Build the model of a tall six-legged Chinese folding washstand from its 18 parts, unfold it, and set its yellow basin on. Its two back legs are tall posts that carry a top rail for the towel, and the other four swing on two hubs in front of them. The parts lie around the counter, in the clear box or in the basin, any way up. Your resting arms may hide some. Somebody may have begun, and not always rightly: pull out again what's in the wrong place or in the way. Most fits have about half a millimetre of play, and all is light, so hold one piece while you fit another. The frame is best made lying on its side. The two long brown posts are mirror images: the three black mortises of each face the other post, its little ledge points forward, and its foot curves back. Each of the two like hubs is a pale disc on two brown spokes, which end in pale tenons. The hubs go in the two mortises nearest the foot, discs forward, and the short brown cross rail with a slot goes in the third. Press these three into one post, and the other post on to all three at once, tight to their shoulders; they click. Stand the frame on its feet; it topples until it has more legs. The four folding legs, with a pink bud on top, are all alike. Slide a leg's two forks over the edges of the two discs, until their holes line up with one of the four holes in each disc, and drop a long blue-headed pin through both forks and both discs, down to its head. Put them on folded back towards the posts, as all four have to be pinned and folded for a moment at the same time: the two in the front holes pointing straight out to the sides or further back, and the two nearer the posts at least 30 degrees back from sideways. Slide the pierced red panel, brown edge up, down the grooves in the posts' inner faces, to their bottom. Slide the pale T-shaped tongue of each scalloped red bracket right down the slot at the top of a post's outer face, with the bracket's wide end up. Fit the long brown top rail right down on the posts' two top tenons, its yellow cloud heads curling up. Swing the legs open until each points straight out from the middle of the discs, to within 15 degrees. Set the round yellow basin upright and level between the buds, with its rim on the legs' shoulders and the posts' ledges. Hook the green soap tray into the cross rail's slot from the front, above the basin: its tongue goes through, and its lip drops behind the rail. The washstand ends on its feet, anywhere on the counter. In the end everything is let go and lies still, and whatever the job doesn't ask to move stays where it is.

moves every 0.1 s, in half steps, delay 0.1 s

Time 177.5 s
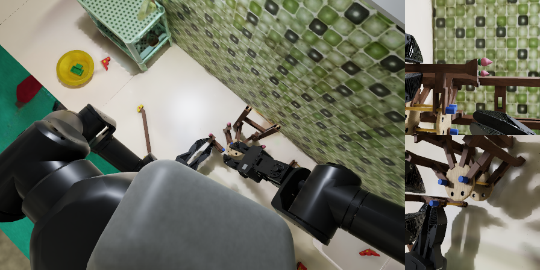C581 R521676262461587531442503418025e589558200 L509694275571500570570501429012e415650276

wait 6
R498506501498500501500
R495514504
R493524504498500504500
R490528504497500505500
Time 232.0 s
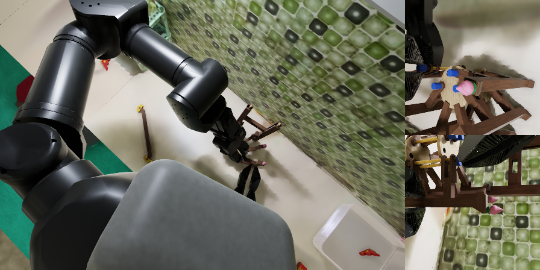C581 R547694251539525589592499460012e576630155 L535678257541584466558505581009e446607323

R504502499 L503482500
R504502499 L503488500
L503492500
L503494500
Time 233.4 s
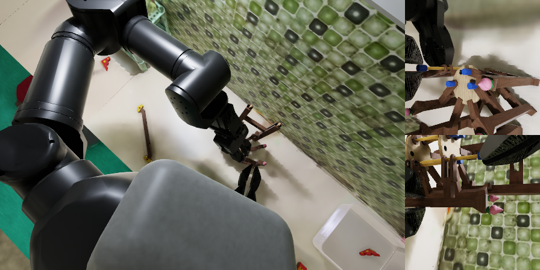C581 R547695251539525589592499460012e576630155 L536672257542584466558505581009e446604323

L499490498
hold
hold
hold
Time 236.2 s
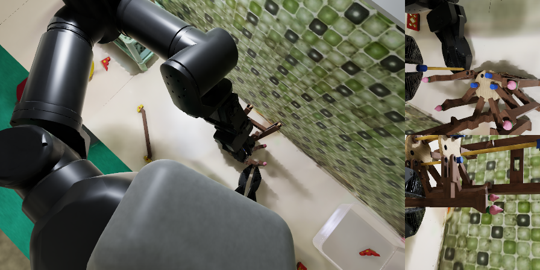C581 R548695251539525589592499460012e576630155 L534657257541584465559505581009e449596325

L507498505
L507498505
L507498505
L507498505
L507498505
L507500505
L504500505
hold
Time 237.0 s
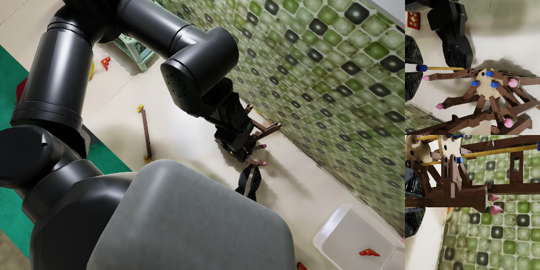C581 R548695251539525589592499460012e576630155 L535656257541584465559505581009e448596325

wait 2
L498498513
L494498524
L490498543503498497492
L485498553
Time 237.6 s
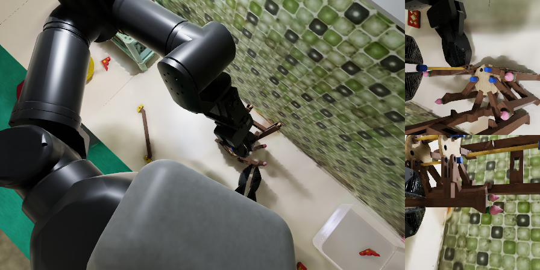C581 R547695251539525589592499460012e576630155 L535656261542584465558504581009e445595326

L482498558503498497492
L483498560503496497492
L486498549
L491500539503498500492e469482501
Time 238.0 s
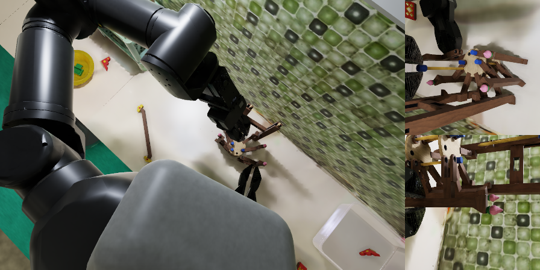C581 R547695251539525589592499460012e576630155 L532655272544584468557502582009e436593326

L497500524e484484500
L500502516
L504502510
L505502512
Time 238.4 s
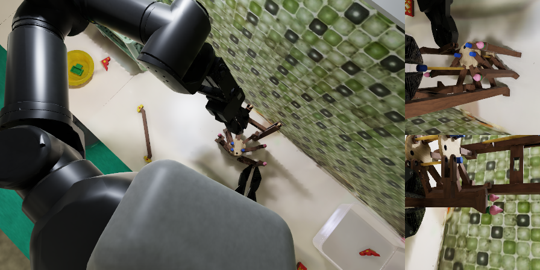C581 R547695251539525589592499460012e576630155 L531655276544584469557501582009e433591327

L504502507
L502502506
L501502504
hold
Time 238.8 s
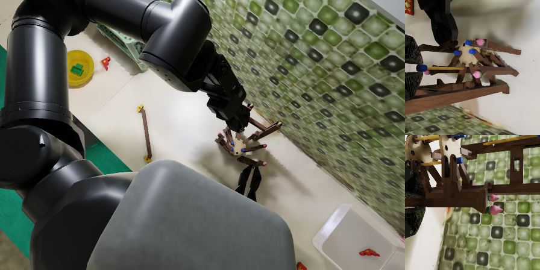C581 R547695251539525589592499460012e576630155 L532655277544584469557501582009e433591327

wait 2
R499504498
R497506500502500499490
R497512500505502496490
R496516501506502498490
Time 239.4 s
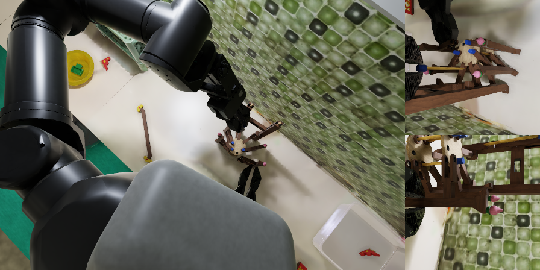C581 R547695251540523589591498460012e575631155 L532655278544584469557501582009e433591327

R496516498e478518490
R499512498503500497490e478514484
R500508497
R502506499
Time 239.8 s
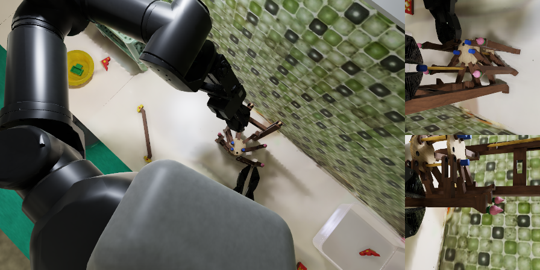C581 R547698251541520589591498459012e572634154 L532655278544584469557501582009e433591327

R498500501
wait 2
R497502503
R495500504
R492500507
R492500509500500503490
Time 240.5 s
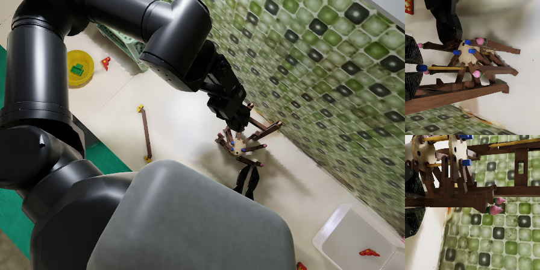C581 R547698251540520589591498459012e572635154 L532655278544584469557501582009e433591327

R490500513
R492500515e488508492
R492500515e487508490
R492500509
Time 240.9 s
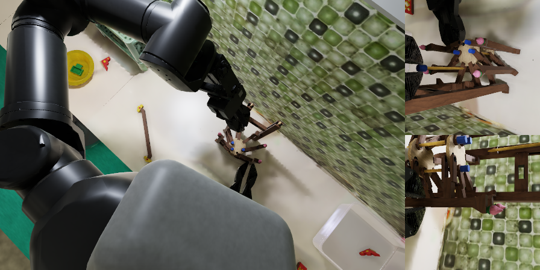C581 R545698254540520589591499459012e570636155 L532655278544584469557501582009e433591327

R494500508
R494500508
R498500504
hold
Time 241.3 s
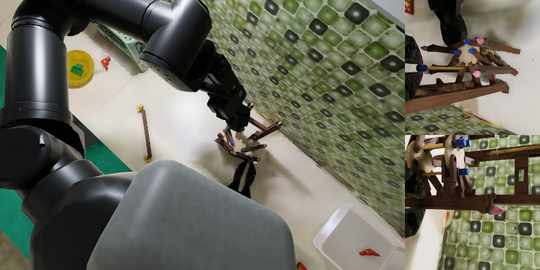C581 R544698255540520589591499459012e569637155 L532655278544584469557501582009e433591327

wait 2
R500500500500500500520
R498500501500500500520
R498500501500500500517
R498500501500500500507
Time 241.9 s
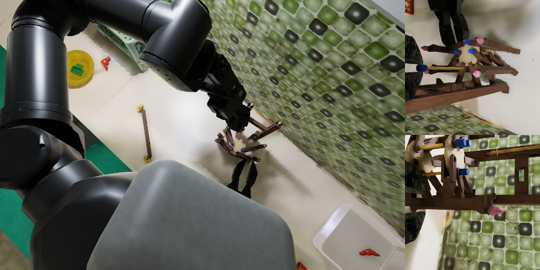C581 R544698255540520589591499459026e569637155 L532655278544584469557501582009e433591327

hold
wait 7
R496498490
R491496481
R487488464500498503500
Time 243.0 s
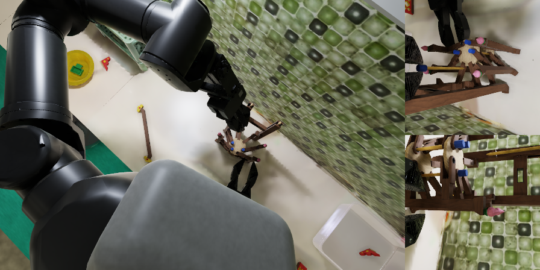C581 R543697255540520589591499459029e570636154 L532655278544584469557501582009e433591327

R486482454
R497462444502490511500
R503442442504484520500e531430431
R523420441507478523500e540400421
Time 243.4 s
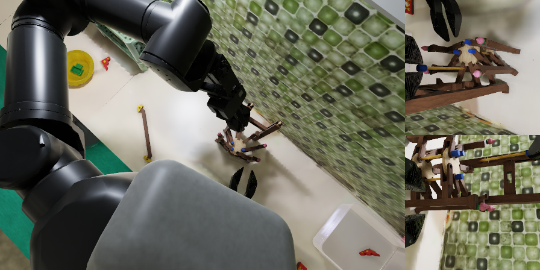C581 R541691246534521592593506464029e572630147 L532655278544584469557501582009e433591327

R528404444509474529500
R539406448508474528500
R539412456508474525500
R541434480499474511500
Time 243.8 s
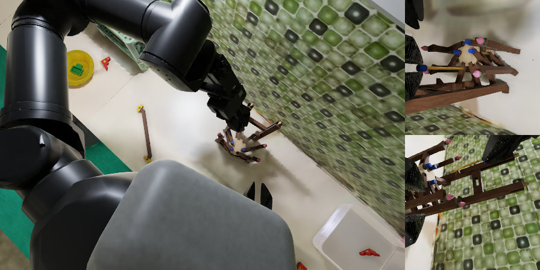C581 R546673235511520598595527484029e578608132 L532655278544584469557501582009e433591327

R544452502494476500500
R546466532490474488500
R547484552485470479500
R553484565486468475500
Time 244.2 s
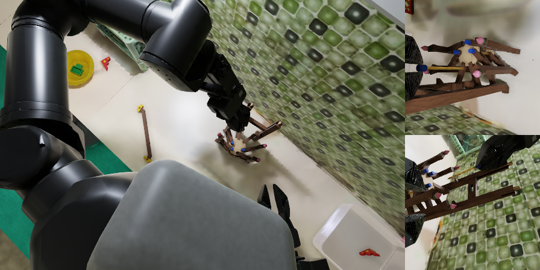C581 R552667237490528596596526502029e578590123 L532655278544584469557501582009e433591327

R553484568488466474500
R553484568490464477500
R552482563493462480500
R550480549497462487500
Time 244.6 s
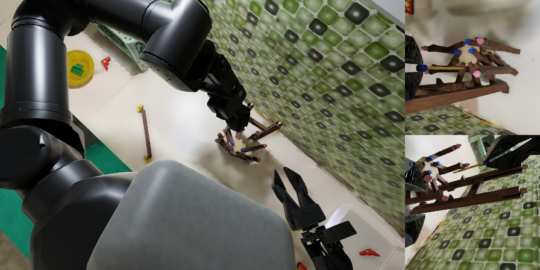C581 R561667248471541587596513526029e579586125 L532655278544584469557501582009e433591327

R548474538498462494500
R547472520496464501500
R543464513497464505500
R530466516498468501500
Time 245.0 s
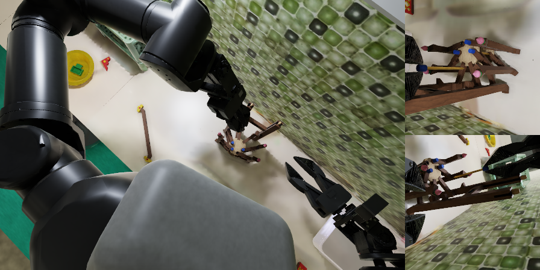C581 R567662253447544573584514552029e585590134 L532655278544584469557501582009e433591327

R517468525498470494500
R487472540494470481500
R469472559492472470500
R447468567494470466500
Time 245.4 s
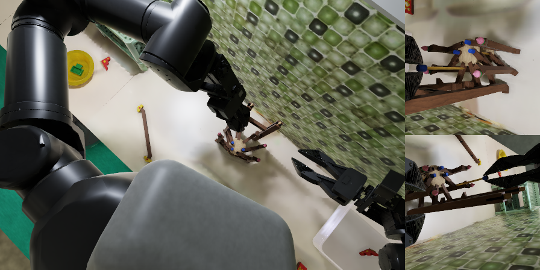C581 R568658259437552558572512568029e590592144 L532655278544584469557501582009e433591327

R441470569494470463500
R451478556495478470500e525474578
R463480543497482479500e518472567
R489494518497492487500
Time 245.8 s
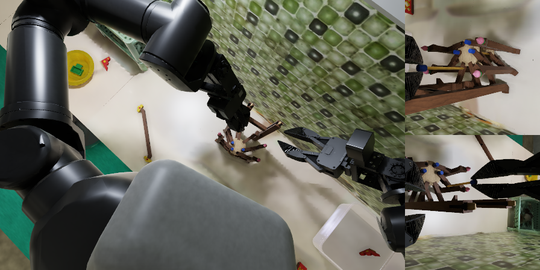C581 R558654271441568544560501580029e595590158 L532655278544584469557501582009e433591327

R495496507
hold
hold
hold
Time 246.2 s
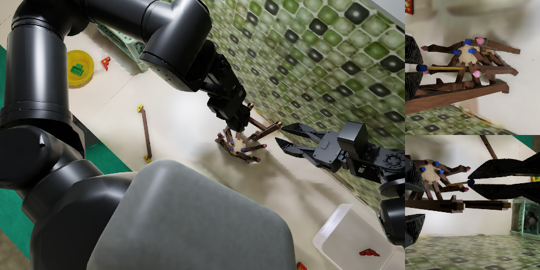C581 R556653272443571542558499581029e596588162 L532655278544584469557501582009e433591327

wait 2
R498506504
R494512508
R486520515498500501500
R482526516
R481526514
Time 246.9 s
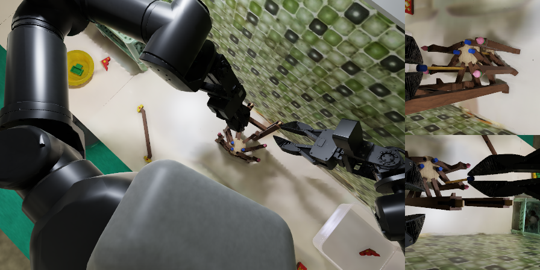C581 R555656274443571542559499581029e596589164 L532655278544584469557501582009e433591327

R484524512
R488518508
R490514506
R494508502
